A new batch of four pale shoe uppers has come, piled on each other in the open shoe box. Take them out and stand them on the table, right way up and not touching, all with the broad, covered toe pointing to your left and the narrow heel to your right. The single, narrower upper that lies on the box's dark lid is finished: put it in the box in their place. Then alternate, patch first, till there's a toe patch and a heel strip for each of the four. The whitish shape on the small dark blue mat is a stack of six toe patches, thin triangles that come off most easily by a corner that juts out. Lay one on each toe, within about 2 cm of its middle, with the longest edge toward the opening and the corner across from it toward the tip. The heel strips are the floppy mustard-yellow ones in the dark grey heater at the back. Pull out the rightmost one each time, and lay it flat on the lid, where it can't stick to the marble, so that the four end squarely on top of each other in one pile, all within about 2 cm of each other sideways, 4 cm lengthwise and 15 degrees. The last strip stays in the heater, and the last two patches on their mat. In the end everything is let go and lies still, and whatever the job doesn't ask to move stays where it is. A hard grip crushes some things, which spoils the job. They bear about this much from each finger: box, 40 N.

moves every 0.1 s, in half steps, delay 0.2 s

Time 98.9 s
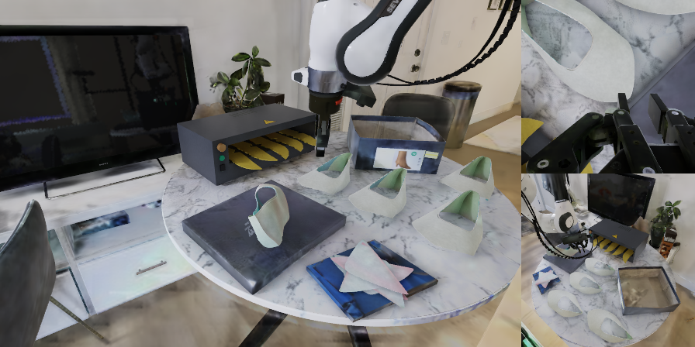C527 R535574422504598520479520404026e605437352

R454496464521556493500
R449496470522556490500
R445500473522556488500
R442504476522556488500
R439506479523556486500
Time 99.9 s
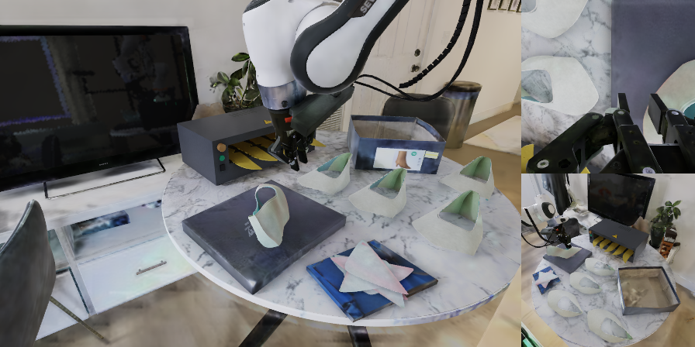C527 R520572400527593526427537443026e591444341

R428510463516558483500
R428510461516556483500
R428510461516556481500
R428512461516556481500
R440512474512540484500
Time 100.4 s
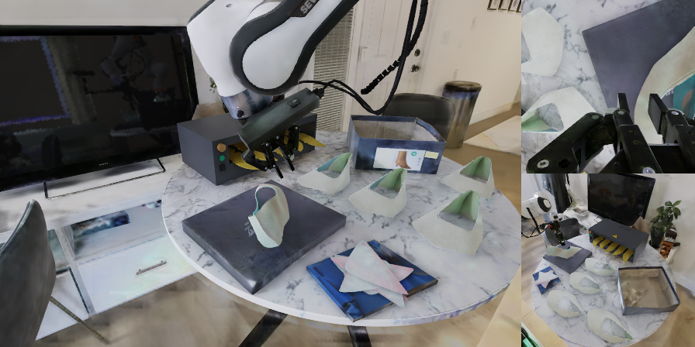C527 R511572390542589519415546473026e581454339

R442514476511536487500
R451512478511534487500
R454508475511532487500
R458508480510526489500
R462510481508522490500
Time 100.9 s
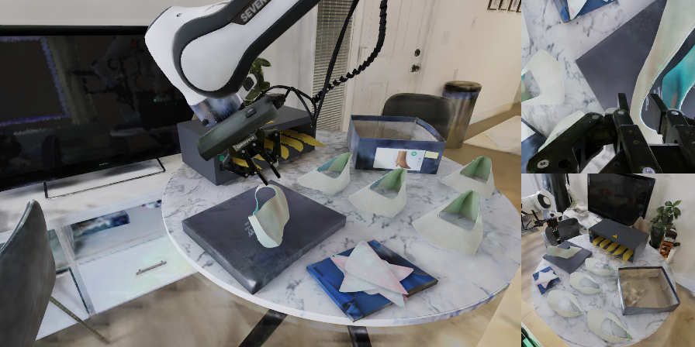C527 R503572384552585510415553496026e572468339

R467510484508520492500
R469510485508518492500
R472510487506518492500
R473510484506518492500
R475510484506518492500
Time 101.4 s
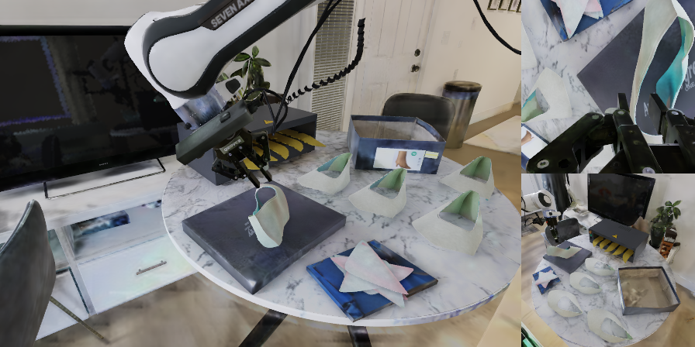C527 R499572381556583506417556506026e568478340

R478512487506512492500
R483512490505508495500
R485512491505504497500
R490510492505504497500
R494508491505504497500
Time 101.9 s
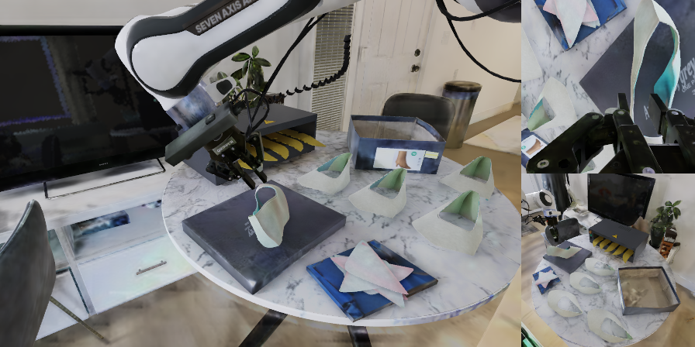C527 R497573380558582503418557510026e566485341

R496506491505504497500
R492506494
R489502497
R487494497
R489492499
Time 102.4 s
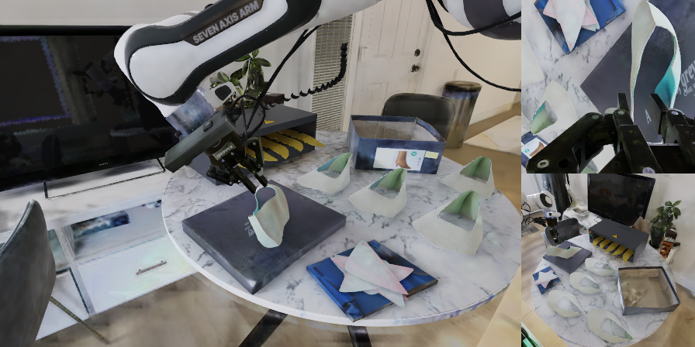C527 R497575379559580503420559513026e565489341

R494492500
R499494502
R502498501
R504500501
R504502501
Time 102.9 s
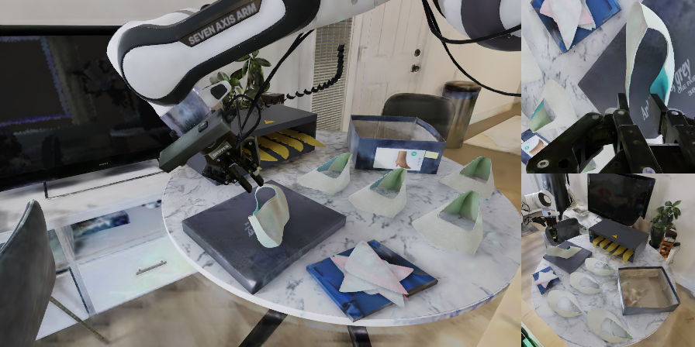C527 R496574379559581505419558513026e565490341

R504502499
R504502499
R504502499
R504500499
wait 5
R511514501496500501500
R522534505497502503500
R536556505
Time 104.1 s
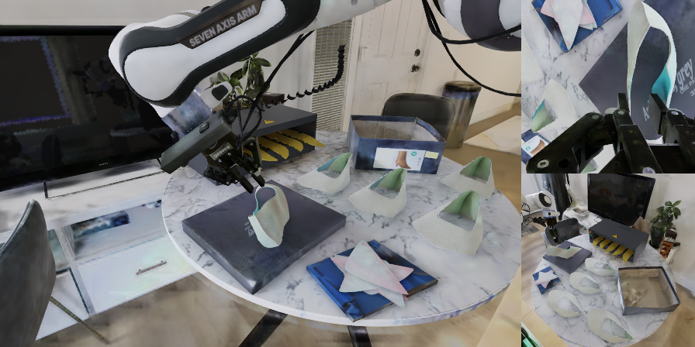C527 R497574379559580504420558513026e565489341

R549570504
R546556501
R538540496
R525520494
R513508493
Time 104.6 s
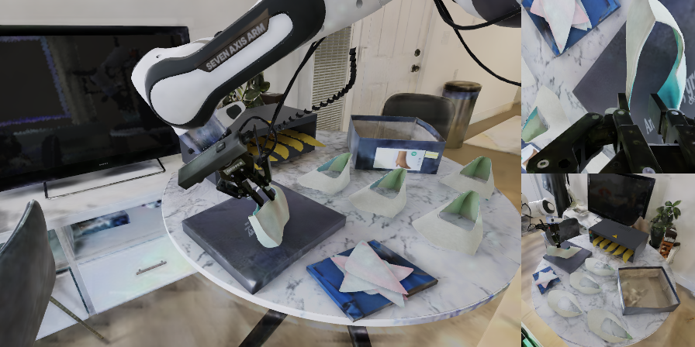C527 R504586381559581502420558514026e566484341

R504502491
R500500492
R497500495
R495502495
R495502497
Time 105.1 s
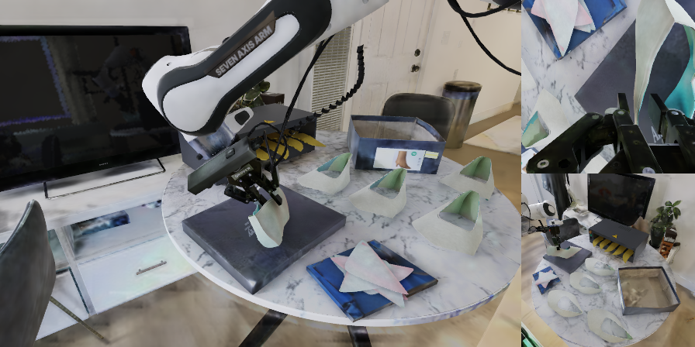C527 R506586380559581502420559513026e567481340

R493502498
R495500497500498502474
R495500497500500502474
R498498499500500500476
R500500500500500500486
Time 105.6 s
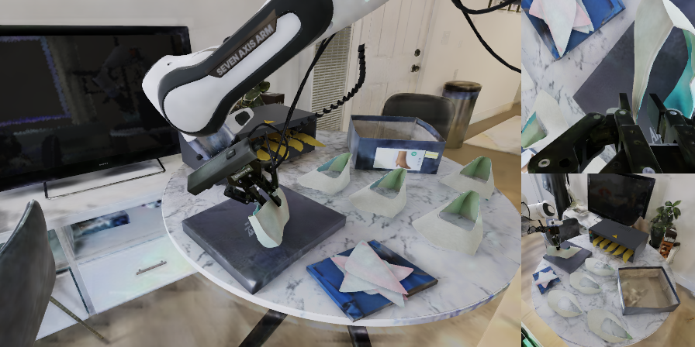C527 R505587380558581502419558513014e567481340

R500500502500500500494
R500502502500500500495
R500500502500500500495
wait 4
R500474502
R500446502
R502402501
R504366501
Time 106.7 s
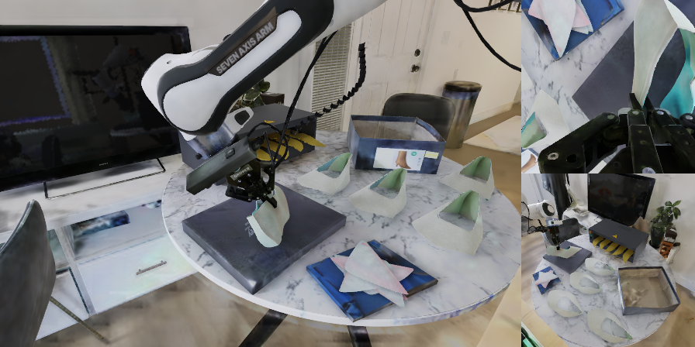C527 R504584380557582502419556513005e568477340

R508350500
R511348501
R513394503501496496495
R513440503502496493495
R516478504502494493495
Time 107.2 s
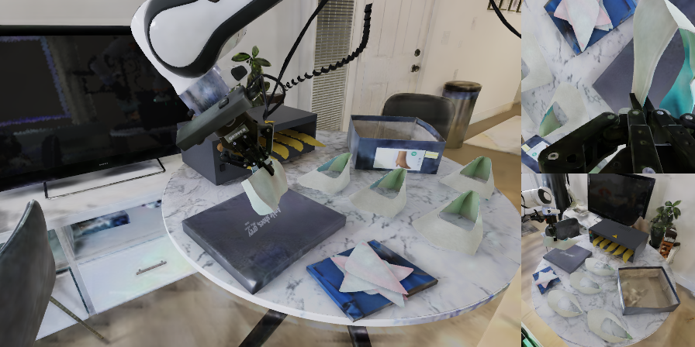C527 R503562379555583501418555515005e571470339

R516498504502494491495
R514502505502494491495
R510498506502494493495
R505496505501494496495
R501496504501496496495
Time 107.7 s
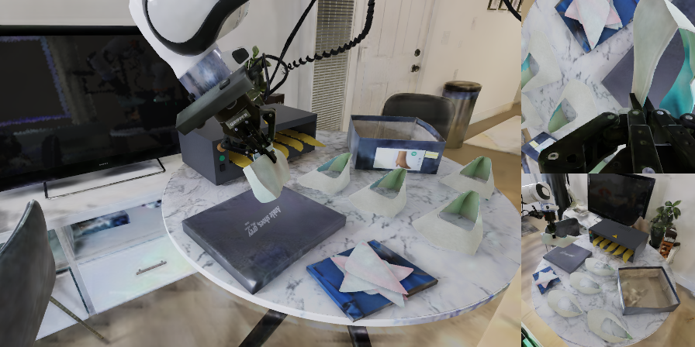C527 R505560379557582501419556515005e572467339

R499498504
R498498507
R496500507
R493502506
R495502503
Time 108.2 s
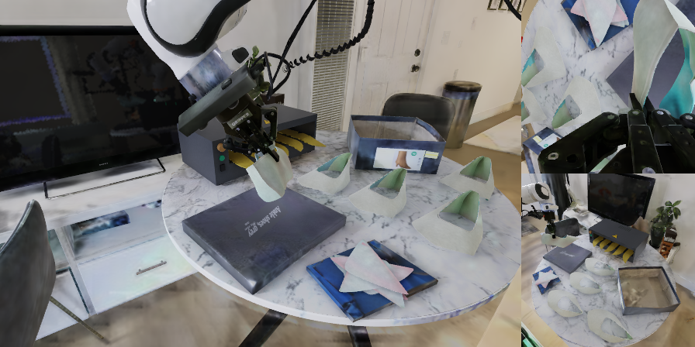C527 R506559380558581503419558513005e572467338

R494504500
R496502499
hold
hold
hold
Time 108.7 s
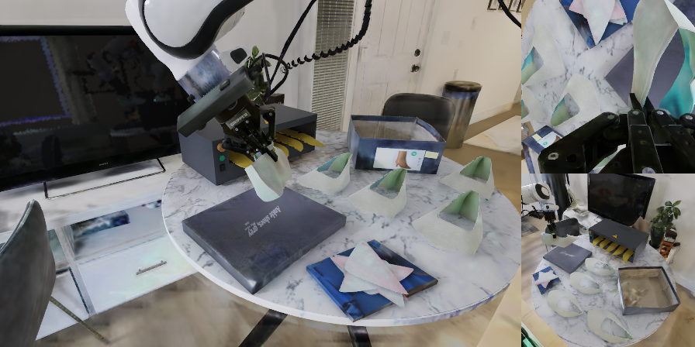C527 R505559380559581503419558513005e571468338

hold
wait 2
R521498517499498502495
R540496535
R562492554499494502495
R574490563499492504495
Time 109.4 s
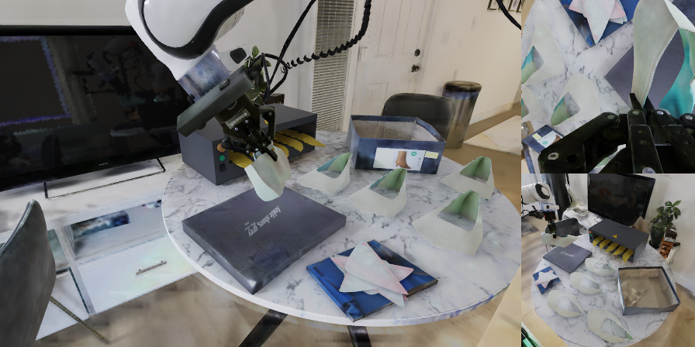C527 R507559383559581503420558513005e572467339

R583486565499492504495
R569488544497494505495
R571488542498492507495
R571490544500492506495
R579490550500490506495
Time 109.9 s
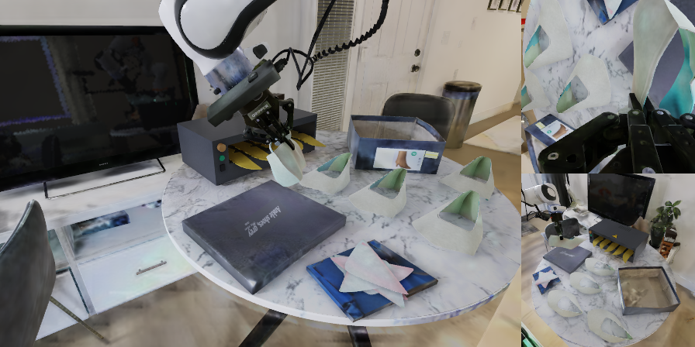C527 R517558394559580504420559511005e576461341

R567492536500492506495
R568492540498492507495
R571492544500490506495
R578492552500490506495
R564494539500492506495
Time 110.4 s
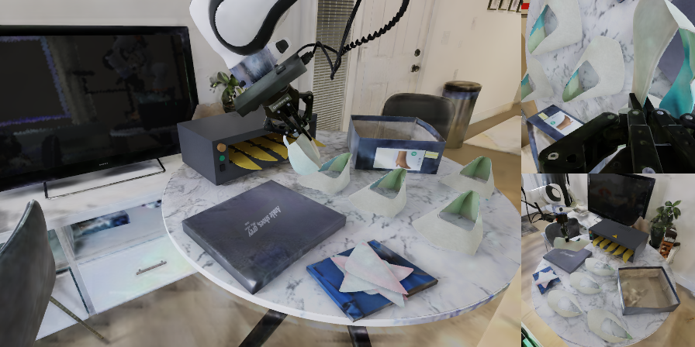C527 R529556405559580507419559508005e582453343

R566496539498492507495
R567496543500490508495
R573496549500488508495
R561496538500490508495
R563498537498490507495
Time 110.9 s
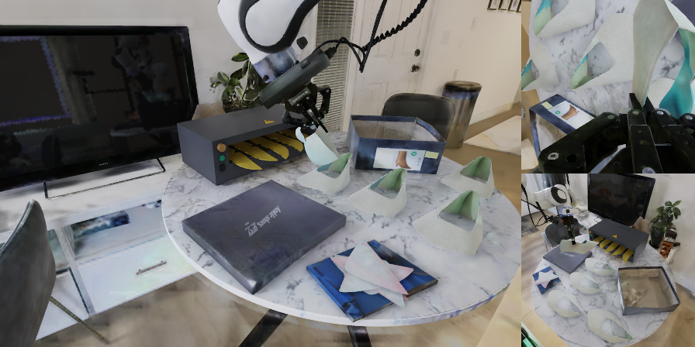C527 R540555416558581508419558505005e587449345

R566498541500490506495
R571500550500488506495
R559500538500490508495
R559500538500490508495
R562498542500490508495
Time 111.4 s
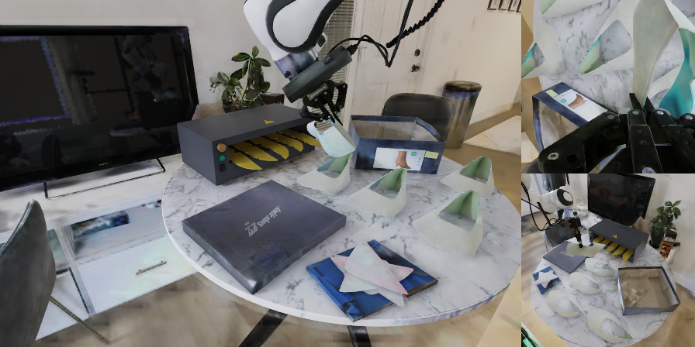C527 R552555426558581510419558502005e592445348

R568498548500488508495
R557500535500490508495
R559500538500490508495
R560500540500490508495
R566500547500488506495
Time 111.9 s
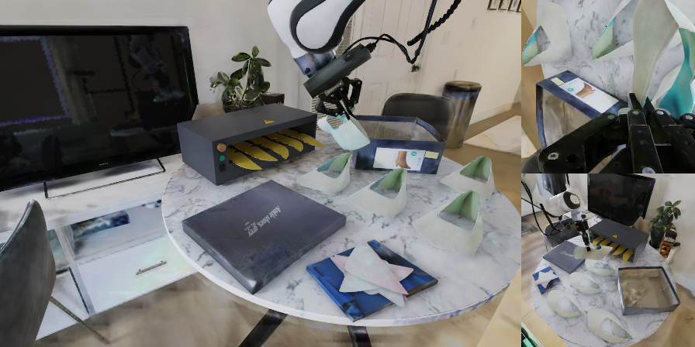C527 R562555436557581512418557500005e596443350

R553500536500490506495
R555500537500490508495
R556502541500488508495
R564500548500488508495
R553500536500490508495
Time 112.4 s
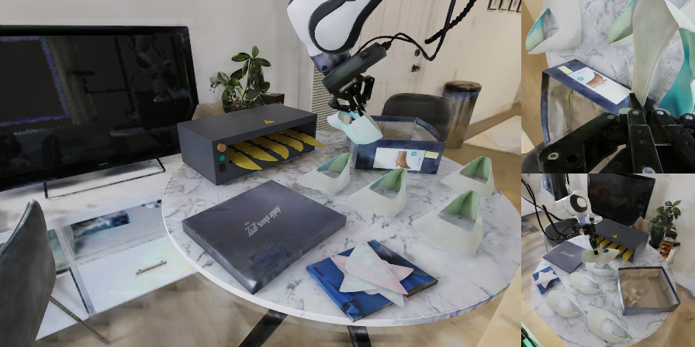C527 R572555445556582513418557497005e599442353

R555500537500490508495
R556500541500488508495
R562500548500486508495
R548502535500488506495
R551502538500490506495
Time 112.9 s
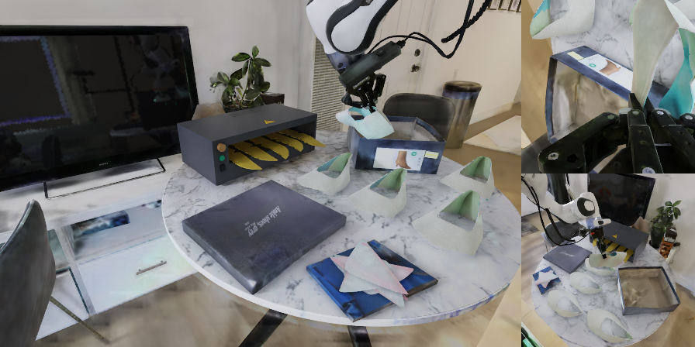C527 R584555456555582515418556494005e602442356

R552502540500488506495
R559502551502488508495
R548504541502490508495
R551506545501490506495
R551508547501488506495
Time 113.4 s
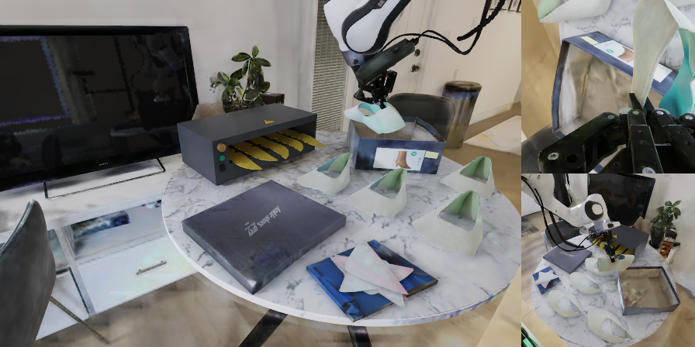C527 R596554466553583516417555491005e605442360

R558508555501486506495
R545510546501488504495
R548510550501490504495
R549510555501490504495
R554510567503488503495
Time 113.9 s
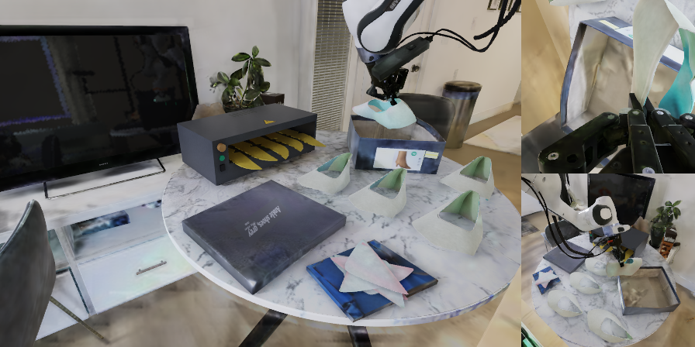C527 R606554474552584517417554488005e608442363

R542510557503490503495
R545510561503490503495
R545510563503490503495
R551508569501488506495
R540510558501490506495
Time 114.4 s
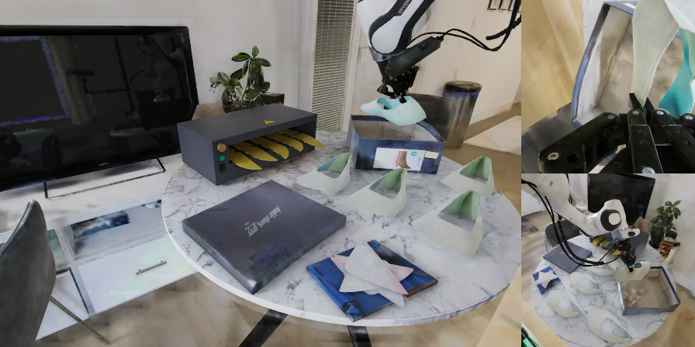C527 R617554483551584519417554484005e610444368

R540516560501492506495
R539522562502492508495
R543526570502492508495
R531526556502492508495
R515552544502494508495
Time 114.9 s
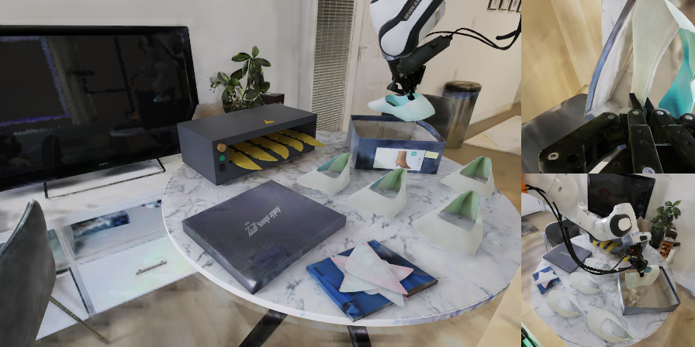C527 R630554495551583521419555481005e612448374

R499578529500496508495
R489602521500496508495
R486586516500496508495
R485590514502498508495
R485592512502500510495
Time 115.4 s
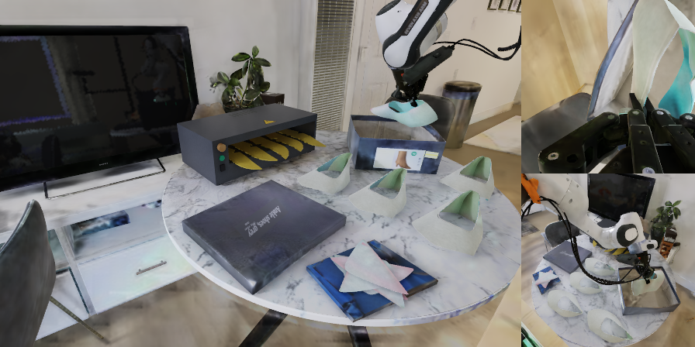C527 R633564498551583521419555479005e612454379

R482596511505500511495
R482584511505502511495
R484578508505502511495
R482570509505502511495
R482562509505504511495
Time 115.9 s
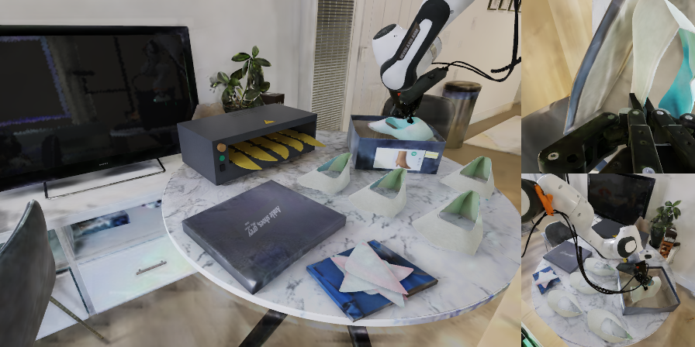C527 R634578499551583521420555477005e610461384

R482556509505504511495
R481550507505504511495
R481544507507504511495
R483536506507504511495
R483532504505504511495
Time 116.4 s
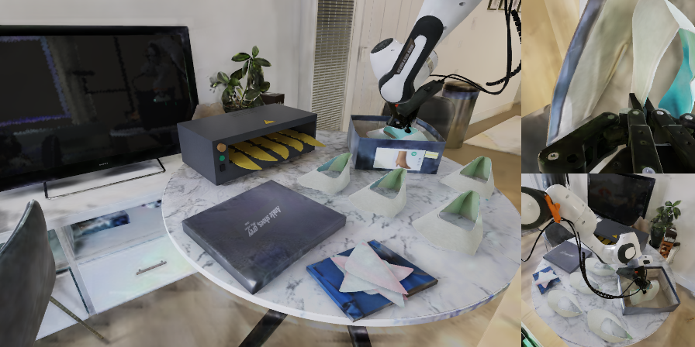C527 R634587499551583522420555477005e609467387

R485530504505504511495
R485528504505504511495
R483528504505504511495
R483528504505504511495
R482526503505504511495
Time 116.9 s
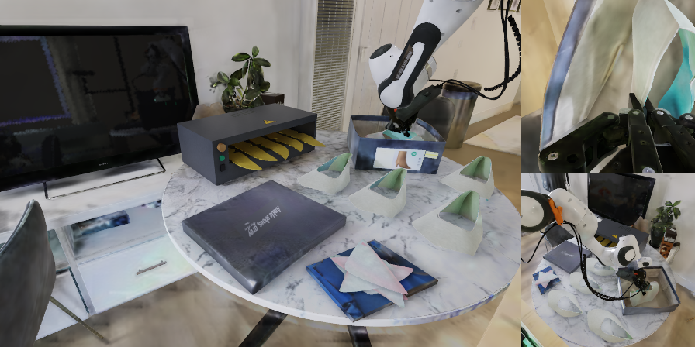C527 R634589499551583522420555477005e608469388

R482524503505504511495
R482520503505504511495
R482518503505504511495
R482516503505504511495
R484514502505504511495
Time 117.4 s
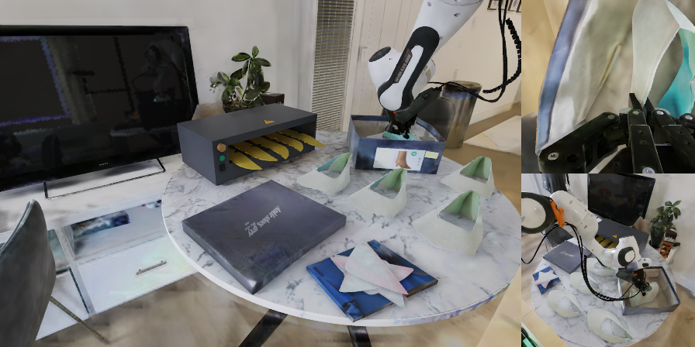C527 R633591499551583522420555477005e608470388

R488512501502504510525
R494508500502502508525
R496504499501500504524
R498500499500500502515
R499500496500500500505
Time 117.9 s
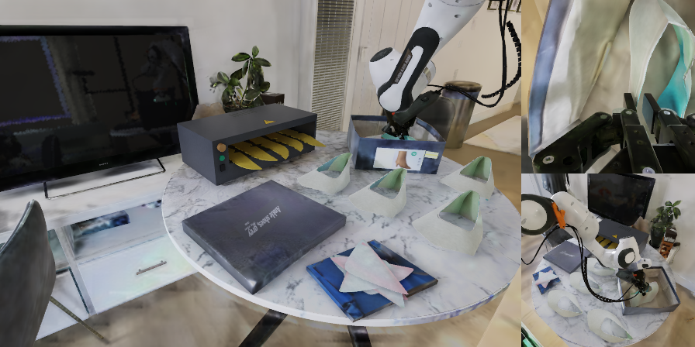C527 R632593500548585523417552479025e609470389

R499500496
R499498496
R501498496
R501498496
R501498496
R501498496
R501498496
R501498496
R501498496
R501498498
R501496498
R502496500
R502496500
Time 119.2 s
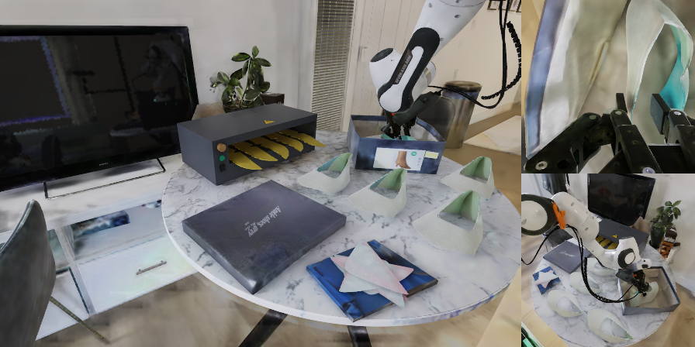C527 R631593500548585523417552479030e609470389

R502496500
R502496500
R502496500
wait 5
R486476495
R475454490
R467410484
R465376478
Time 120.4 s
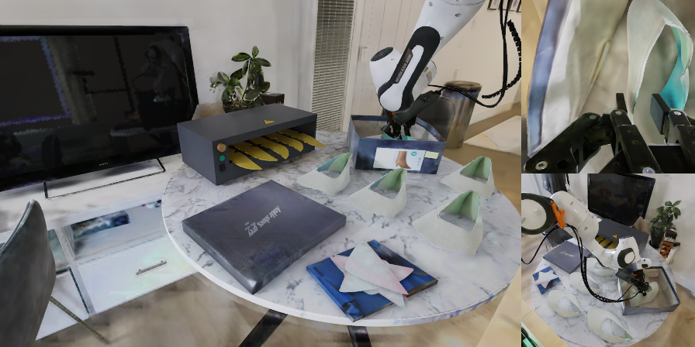C527 R630591500547585523417552479030e609467387

R464368449
R462374423494504500500
R460416403492506502500
R460454393491508504500
R462482392491510506500
